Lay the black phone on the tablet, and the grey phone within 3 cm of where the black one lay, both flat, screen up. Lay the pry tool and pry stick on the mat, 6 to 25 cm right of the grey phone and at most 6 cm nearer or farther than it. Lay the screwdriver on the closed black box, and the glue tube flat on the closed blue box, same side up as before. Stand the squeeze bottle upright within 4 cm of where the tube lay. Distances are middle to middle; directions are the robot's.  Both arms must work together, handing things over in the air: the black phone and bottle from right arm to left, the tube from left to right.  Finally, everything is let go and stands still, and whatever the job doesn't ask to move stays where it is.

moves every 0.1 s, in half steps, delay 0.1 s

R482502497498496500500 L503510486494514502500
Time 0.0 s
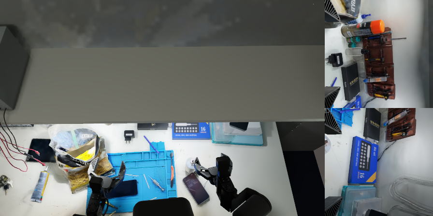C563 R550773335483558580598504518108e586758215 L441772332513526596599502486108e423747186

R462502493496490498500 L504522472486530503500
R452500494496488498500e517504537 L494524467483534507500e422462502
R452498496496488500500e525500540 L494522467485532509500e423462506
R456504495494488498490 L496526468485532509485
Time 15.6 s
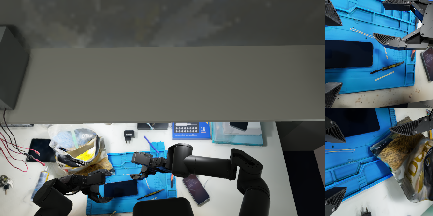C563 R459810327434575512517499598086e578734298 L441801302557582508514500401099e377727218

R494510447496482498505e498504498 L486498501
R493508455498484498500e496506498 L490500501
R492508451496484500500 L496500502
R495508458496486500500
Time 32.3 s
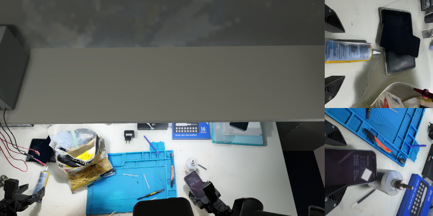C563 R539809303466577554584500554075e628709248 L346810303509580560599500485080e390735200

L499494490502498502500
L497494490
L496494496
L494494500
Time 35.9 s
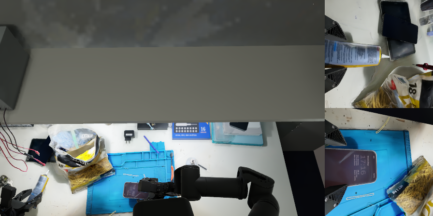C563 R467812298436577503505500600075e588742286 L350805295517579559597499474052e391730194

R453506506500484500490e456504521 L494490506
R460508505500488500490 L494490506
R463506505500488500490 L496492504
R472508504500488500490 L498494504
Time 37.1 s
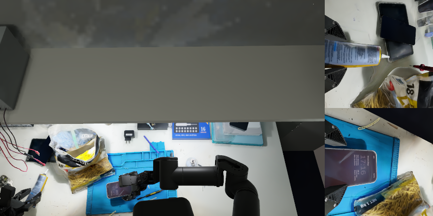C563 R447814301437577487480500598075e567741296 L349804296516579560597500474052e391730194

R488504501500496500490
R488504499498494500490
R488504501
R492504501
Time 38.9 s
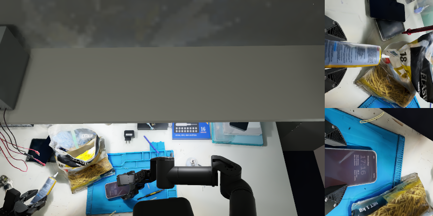C563 R444821302438577485476500597076e563742296 L362797292529577557589500454052e393726189

R498502498500500500520 L564478481500528500490
R500502498500500500508 L565480483502528500490
R500504498 L567484485500528498490
R502504498 L569486489500526498490
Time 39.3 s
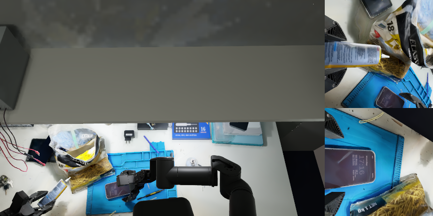C563 R444821302438577485476500597097e563742296 L375793289541576551578500437052e394723186

R516482501 L571490495500526500490
R528460506500502500500 L574494498498528498490
R543456517500506502500 L576500502498528498490
R553462518500508502500 L576504508498526500490
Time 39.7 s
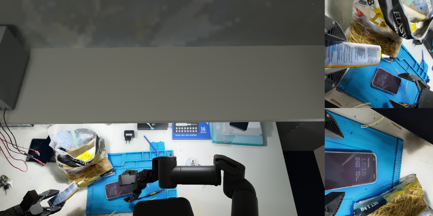C563 R448817302438577485477500597097e567740296 L388790289550575543565501424052e393721186

R563474517500510500495 L575508512498524500490
R561476515502510502495 L575510514498524500490
R563480515502510502493e566494475 L573510516498522500490
R565482513500510502495e564494471 L573510518498522500490
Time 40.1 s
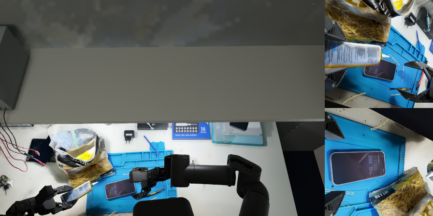C563 R460811305436576489483500599094e580737295 L402791292555576534551501414052e389720190

R563484511498510502495 L573510518498522500490
R563484511500510502500 L573510518498522500490
R563482511500510502500 L573512518498522500490
R563482511500510500500 L573512518498522500490
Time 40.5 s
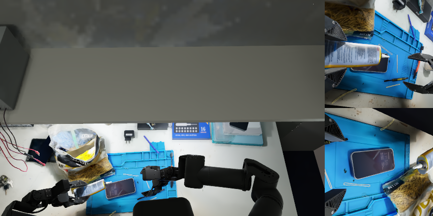C563 R471809307434575493489500599089e591735290 L414792296559577526540501408052e384720197

R561478513500510500500 L573512518498520500490
R561474511500508502500 L571512517498520502490
R558466508500506502500 L571512515498520502490
R552460504 L573510516498520500490
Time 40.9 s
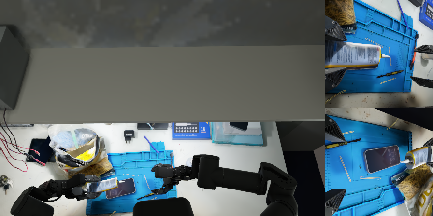C563 R485803310434575497496500600088e603730284 L429795301561578516525501403052e377720210

R528472504 L573510514498518500490
R510488507 L571510513498518500490
L573508510498516500490
Re500506494 L567510509498512502490
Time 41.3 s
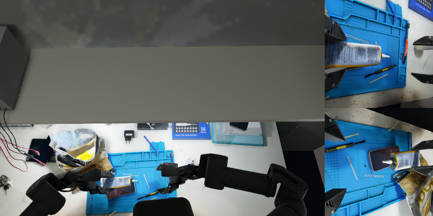C563 R490799310433575498497500600088e608726281 L443796306562578509513501401052e372718225

Re500506494 L568508505498512502490e499510562
L566504505498510500490e515548537
L564500507500508498490
L562500503500506498490
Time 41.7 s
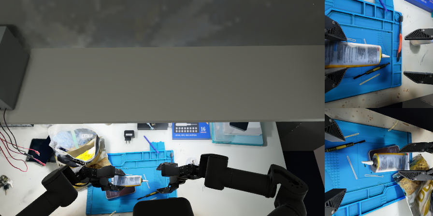C563 R490799310433574498497500600088e608726281 L455798308561579504507500400052e372721237

L552500500
L548500498500504498490
L542500497
L538500495498504500490
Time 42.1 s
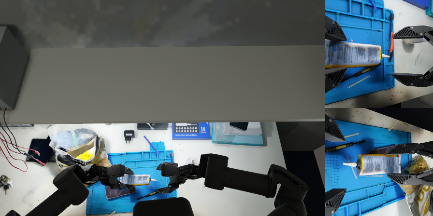C563 R490799310433574498497500600088e608726281 L464798309562579503505500400052e376730240

L542500495
L544500497
L540500495
L533500494
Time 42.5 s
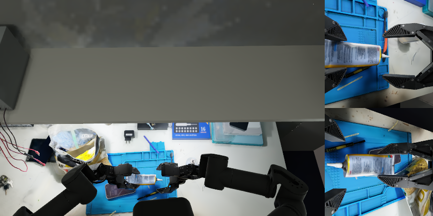C563 R490799310433574498497500600088e608727281 L471798310561579502504500400052e380736243

L527500492
L523500492
L521502494
L521502494498504498490
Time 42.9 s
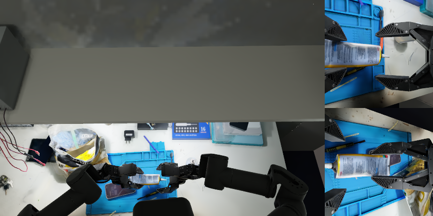C563 R490799310433574498497500600088e608727281 L475798310561579502504500400052e382739245

L519500493
L516502495
L515502493
R500500500500502500460 L509502493
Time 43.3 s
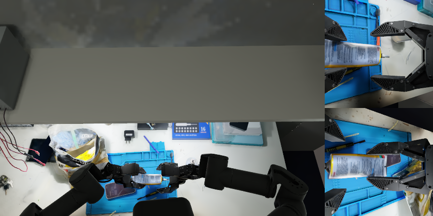C563 R490799310433574498497500600088e608727281 L478798310562579502503500400052e383740246

R500500500500502500460 L507502492
R498500498500500500460 L505502492
R500500500500500500473 L505502492
R500500502502500500484 L507500490
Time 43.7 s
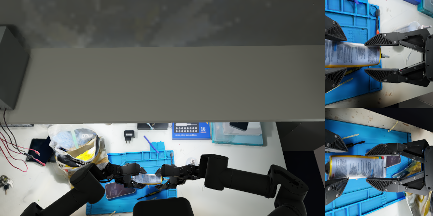C563 R490799310433575498497501600050e608727280 L478798310562579502503500400052e384741247

R500500504502500500487 L507500490
R500500504502500500487 L507500492
R500500504502500500487 L507500492
R500498504 L505500492
R500498504 L505500492
R500498504 L507500492
R500498504 L507500492
R500498504 L505500492
R500498504 L505500492
R500498504 L505500492
R500498504 L505500492
R500498504 L505500492500502500523
R500498504 L505500492500502500523
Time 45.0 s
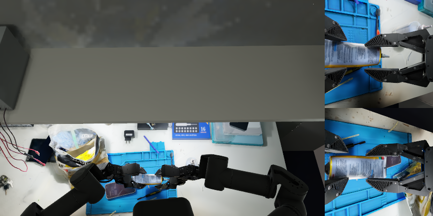C563 R490799309433575498497500600048e608727280 L478799310561579502503500400051e384741247

R500498504 L504500494500500500519
L498500502500498500508
L498500504
L495500508
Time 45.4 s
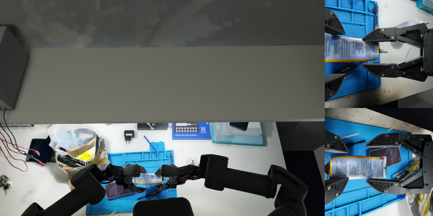C563 R490799310433575498497500600048e608727280 L479798308562578500502499400073e384741246

L495500508
L498500506
R528498506 L482478505
R557498510498502500490 L466458501
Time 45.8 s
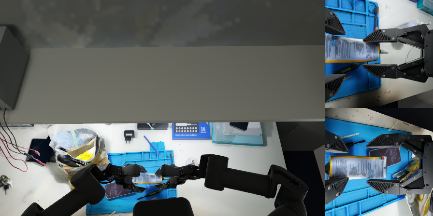C563 R491799310433574498497500600048e609726280 L479798309562578501502499400074e383740246

R568498529500506496490 L458450501
R559494541500508496490 L460452499
R542486557500510498490 L478470500
R533484565500512496490 L494490500
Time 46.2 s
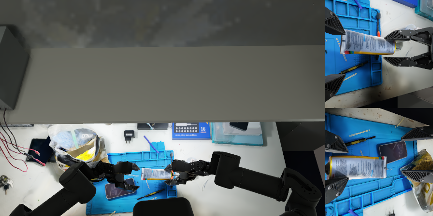C563 R502798316434575500501500600048e614721276 L471789309562579502503500400074e379734244

R521482570502512496490 L502500494
R515484571500510496490 L500500496
R515488571500510498490 L500500496
R516490573500512498490e487510513
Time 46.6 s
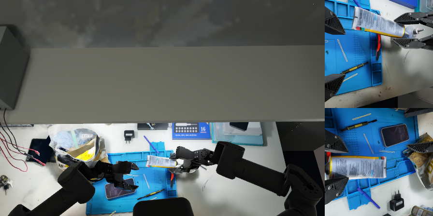C563 R507795330436577505509500600048e614719278 L471788309562579501503500400074e378733244

R523496568500512498490e489512509
R523500566500512500490
R529508562500512500490
R529510564500512500490
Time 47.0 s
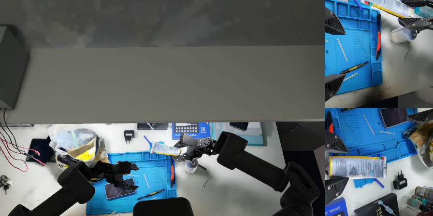C563 R512794344438578511517500599048e611720280 L471788309562579501502500400074e378733244

R533512563500512502490
R535512561500512502490
R540518557500512500490
R538520555500512502490
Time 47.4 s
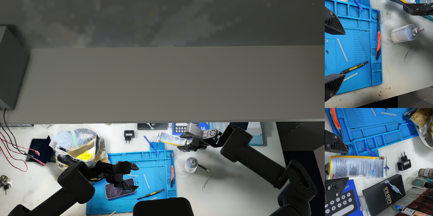C563 R519796356438577516525500597048e610721282 L471788309562579501502500400074e378733244

R540522553500512502490
R544526552500510502490
R545528548500510502490
R547532546500512502490
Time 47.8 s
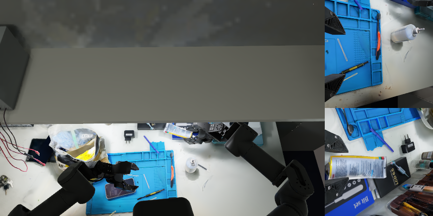C563 R529800368439576522533500594048e608723283 L471788309562579501502500400074e378733244

R545536542500510502490
R545538540500510502490
R537544535500510502490
R532548529500508502490
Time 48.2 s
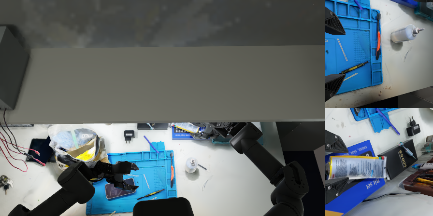C563 R538806378439575527540499592048e606725284 L471788309562579501502500400074e378733244

R517544513
R508538505
R498522498498500500527
R498512496498500500527
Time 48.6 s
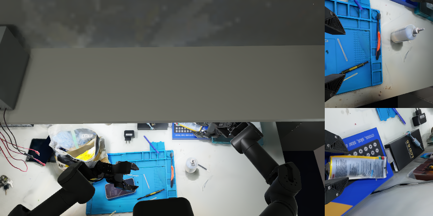C563 R542813381439574529542499591050e602729286 L471788309562579501502500400074e378733244

R498506496498500500522e496510496
R498506496498500500509e496510496
R494506496
R494506494
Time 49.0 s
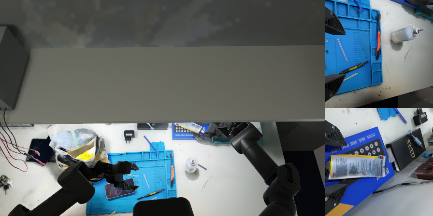C563 R542813381440574529543500590074e602730285 L471788309562579501502500400074e378733244

R496502498
hold
R509478493
R519454487
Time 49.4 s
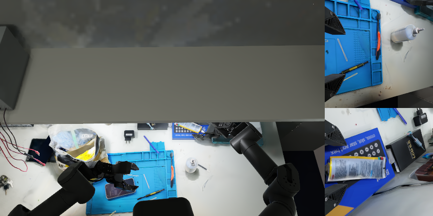C563 R541813380439574528542500591074e602729285 L471788309562579501502500400074e378733244

R529440482502500502500
R526438478
R525450462504498504500
R522460452506498506500
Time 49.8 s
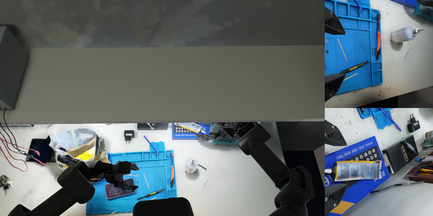C563 R545802376438573528542500591074e610724279 L471788309562579501502500400074e378733244

R521478439503498508506
R515488435503498510506
R515496431503498510509
R515496429503496510507
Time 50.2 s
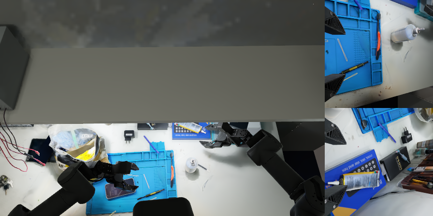C563 R548796365432567530540500592079e619719269 L471788309562579501502500400074e378733244

R513498429503496510509
R513500431503498510507
R513502429503498510509
R513504431503498510506
